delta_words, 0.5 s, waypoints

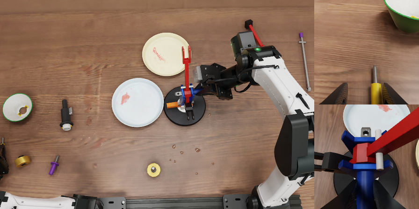R 119 777 308, -69 72 -7, -11 -1 99, 17. L -554 897 152, -14 49 86, 99 4 14, 36. Camera 917, -1 95 32, 100 1 0

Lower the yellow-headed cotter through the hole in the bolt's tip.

R right 0 close 17 L right 10 down 7 near 2 tipright 2 open 1
